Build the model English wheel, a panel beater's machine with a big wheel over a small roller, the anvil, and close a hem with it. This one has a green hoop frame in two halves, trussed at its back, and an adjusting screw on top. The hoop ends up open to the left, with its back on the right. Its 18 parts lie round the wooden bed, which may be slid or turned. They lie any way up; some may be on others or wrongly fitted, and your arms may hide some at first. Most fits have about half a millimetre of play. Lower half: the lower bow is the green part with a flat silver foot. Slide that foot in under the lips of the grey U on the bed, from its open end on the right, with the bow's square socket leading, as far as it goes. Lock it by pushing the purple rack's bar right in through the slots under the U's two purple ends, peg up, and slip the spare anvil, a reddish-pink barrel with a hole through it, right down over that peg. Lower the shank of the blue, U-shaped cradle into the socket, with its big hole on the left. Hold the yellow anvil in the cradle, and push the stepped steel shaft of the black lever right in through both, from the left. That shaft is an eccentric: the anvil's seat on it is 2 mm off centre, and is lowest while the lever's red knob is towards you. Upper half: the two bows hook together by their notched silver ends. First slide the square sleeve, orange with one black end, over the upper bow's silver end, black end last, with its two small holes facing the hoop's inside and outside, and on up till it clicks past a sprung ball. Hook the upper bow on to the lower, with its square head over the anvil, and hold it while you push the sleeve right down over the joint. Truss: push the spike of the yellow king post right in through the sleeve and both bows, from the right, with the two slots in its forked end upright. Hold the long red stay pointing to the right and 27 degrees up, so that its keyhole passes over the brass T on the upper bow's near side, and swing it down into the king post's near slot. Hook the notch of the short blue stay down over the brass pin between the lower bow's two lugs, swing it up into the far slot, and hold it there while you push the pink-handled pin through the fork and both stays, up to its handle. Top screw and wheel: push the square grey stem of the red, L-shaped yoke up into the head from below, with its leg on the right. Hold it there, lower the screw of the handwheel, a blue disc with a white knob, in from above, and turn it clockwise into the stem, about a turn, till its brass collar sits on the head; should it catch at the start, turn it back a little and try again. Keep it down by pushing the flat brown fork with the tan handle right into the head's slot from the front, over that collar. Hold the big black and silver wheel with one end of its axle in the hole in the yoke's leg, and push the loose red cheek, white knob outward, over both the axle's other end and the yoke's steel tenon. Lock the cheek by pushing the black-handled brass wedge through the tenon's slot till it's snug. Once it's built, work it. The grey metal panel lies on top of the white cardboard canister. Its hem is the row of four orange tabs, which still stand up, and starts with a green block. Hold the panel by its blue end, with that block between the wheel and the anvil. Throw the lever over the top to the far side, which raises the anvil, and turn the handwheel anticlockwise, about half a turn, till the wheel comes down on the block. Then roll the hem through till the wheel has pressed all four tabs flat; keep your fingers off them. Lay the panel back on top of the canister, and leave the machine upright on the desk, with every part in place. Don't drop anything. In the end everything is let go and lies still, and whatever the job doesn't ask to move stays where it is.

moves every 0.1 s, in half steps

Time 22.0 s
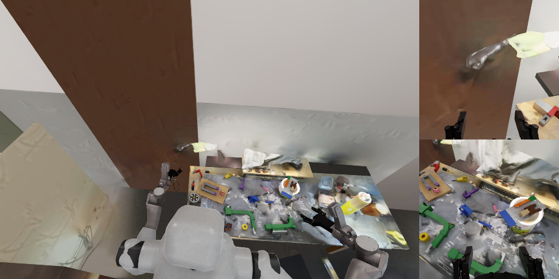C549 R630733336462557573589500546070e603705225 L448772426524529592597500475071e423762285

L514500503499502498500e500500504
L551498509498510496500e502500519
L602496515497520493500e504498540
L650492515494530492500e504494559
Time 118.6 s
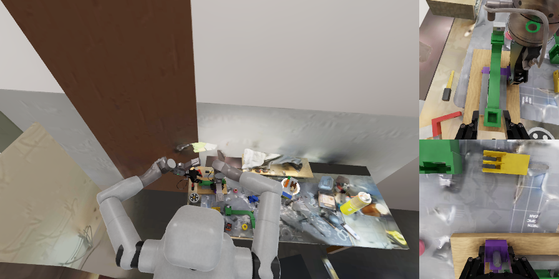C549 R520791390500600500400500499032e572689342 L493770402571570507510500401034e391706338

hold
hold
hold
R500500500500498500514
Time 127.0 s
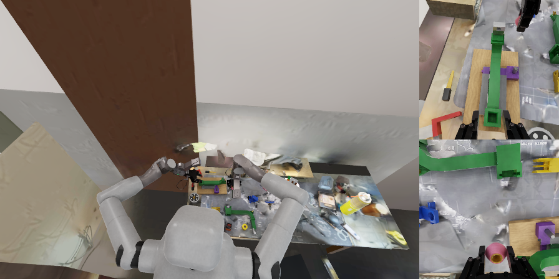C549 R545775387500600498401501510032e593683331 L493770402571570507510500401034e391706338

R490498496
hold
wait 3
R473506507500496500490e480504515
R407518516500488500490e433514542
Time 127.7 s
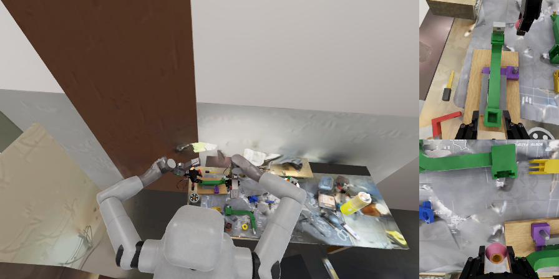C549 R540776388501600499400501508032e590684333 L493770402571570507510500401034e391706338

R348528515500482500490e394524558
R360524503501482502490e407522546
R431512497501490502490e456512519
R487504501
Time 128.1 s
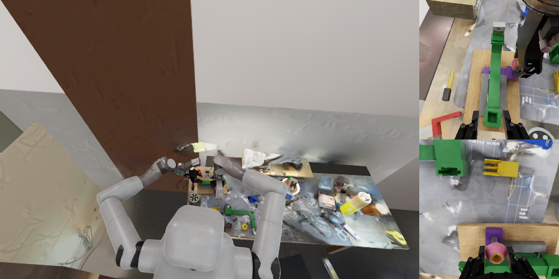C549 R519780389500600499400500499032e576687341 L493770402571570507510500401034e391706338

hold
hold
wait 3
R500502500500502500508
R500504500
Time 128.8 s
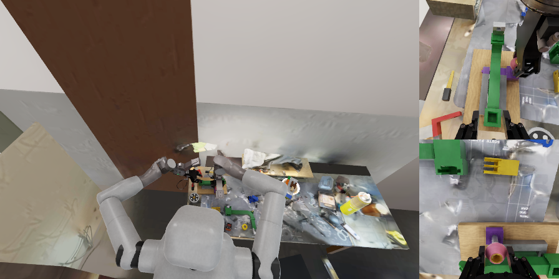C549 R519780389500600499400500499032e576686341 L493770402571570507510500401034e391706338

R500506500
R500508500e488480503
R500508500e486476504
R505506502
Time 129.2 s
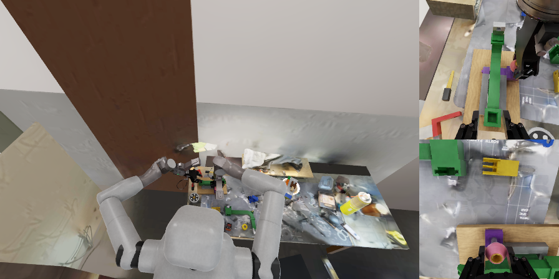C549 R519782389500600499400500500032e574685341 L493770402571570507510500401034e391706338

R503506501
R500508500
R500510500
R502512499
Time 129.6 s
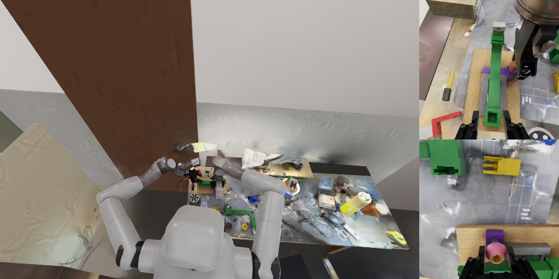C549 R519783389500600499400500500032e574685341 L493770402571570507510500401034e391706338

R500510500e492492501
R499512498e490492502
R501512497
R501510497
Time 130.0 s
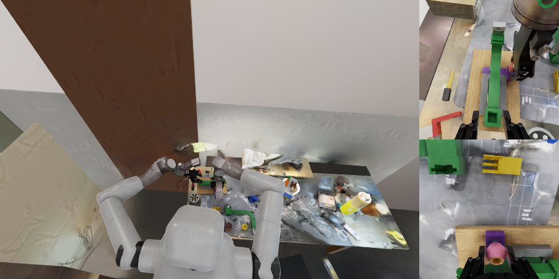C549 R519784390500600500400500500032e573684342 L493770402571570507510500401034e391706338

R500500500
R500500500
hold
hold
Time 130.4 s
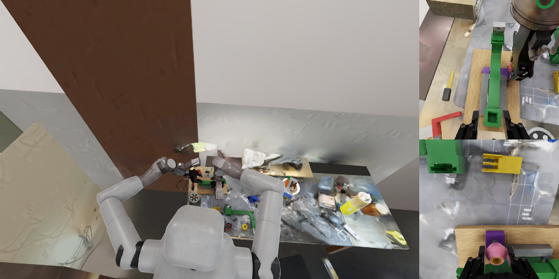C549 R519784390500600500400500500032e573684342 L493770402571570507510500401034e391706338

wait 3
R501502497
R501504497
R501508497
R499510498
R501514497
R501516497
R501514497
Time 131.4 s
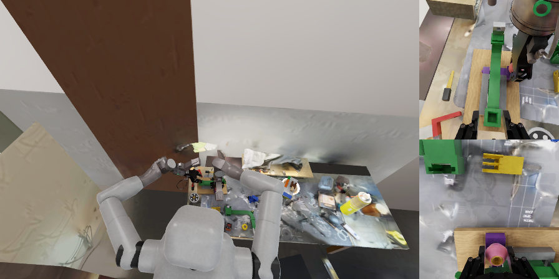C549 R519786390500600499400500500032e572685342 L493770402571570507510500401034e391706338

R501510497
R500510500
R500510500
R500506500
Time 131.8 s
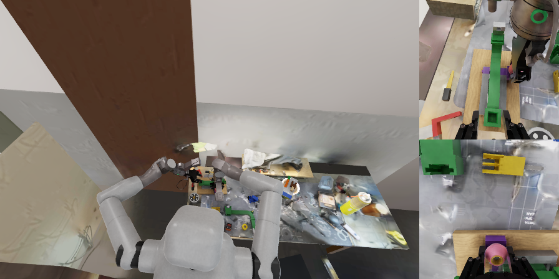C549 R519788389500600499400500500032e572686342 L493770402571570507510500401034e391706338

hold
hold
hold
R500500500500500500514
hold
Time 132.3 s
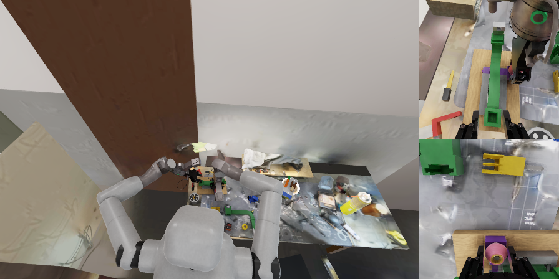C549 R519788389500600499400500500039e572686342 L493770402571570507510500401034e391706338

R500500500500500500508
hold
hold
R500498500
R500488500
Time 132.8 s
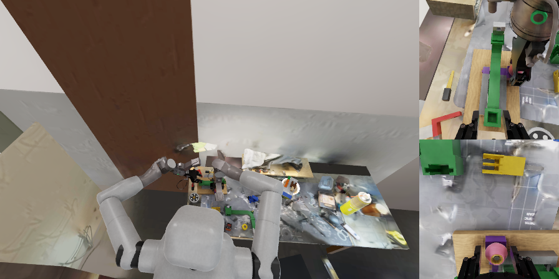C549 R519788389500600499400500500044e572686342 L493770402571570507510500401034e391706338

R500480500
R501472502
R501470502
R499468503
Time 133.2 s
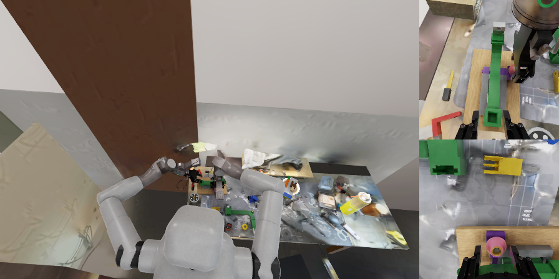C549 R520783389501600499400501500044e573684342 L493770402571570507510500401034e391706338

R498468501
R498478501
R501490502
hold
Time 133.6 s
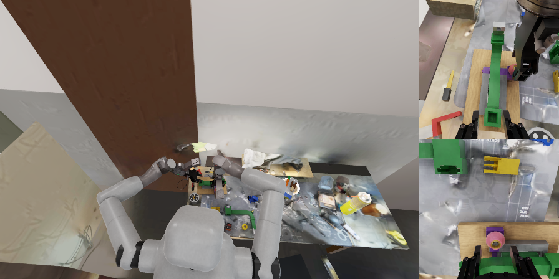C549 R520780390500600499400500500044e573682341 L493770402571570507510500401034e391706338

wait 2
R499496498501504502500e504496498
R498494496501512502500e507488497
R503492492501524502500e508480494
R511488489501536502500e513470490
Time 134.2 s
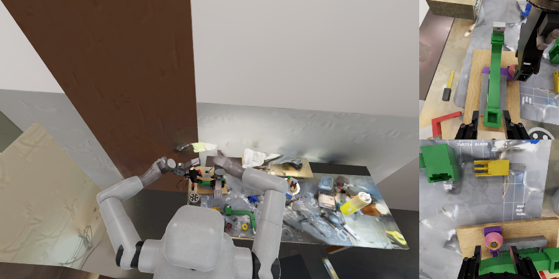C549 R519779388498600500401498514044e574679340 L493770402571570507510500401034e391706338

R520486485501544502500e516462487
R528484484497548499500e517460484
R536484478497552497500e516460482
R542486476498554494500e516458482
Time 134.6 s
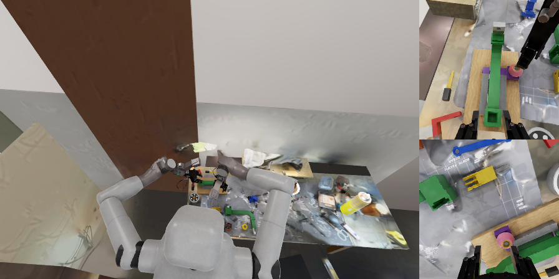C549 R524776384498600498413499549044e578672337 L493770402571570507510500401034e391706338

R545488472497550493500e516462480
R541490474497544493500e513468484
R534492477495534493500e510476487
R522496486497520497500e505486491
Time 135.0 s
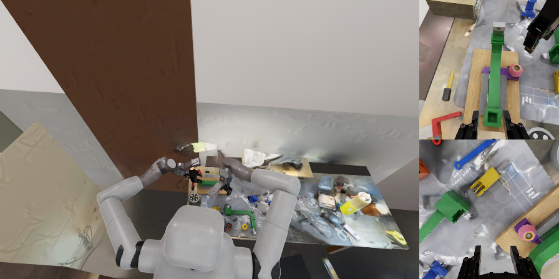C549 R531775379501600495431504572044e580666335 L493770402571570507510500401034e391706338

R511498495499506498500e503494497
R506500498
hold
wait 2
R508500503502504499500e504500498
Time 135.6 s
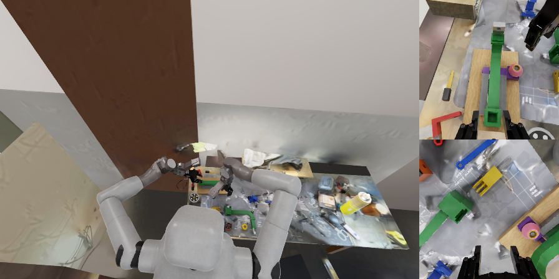C549 R533775379502600495432505573044e581665334 L493770402571570507510500401034e391706338

R525500509505516496500e515504494
R551502513506530493500e529510487
R571504513507540491500e542514482
R590506507508548488500e549518477
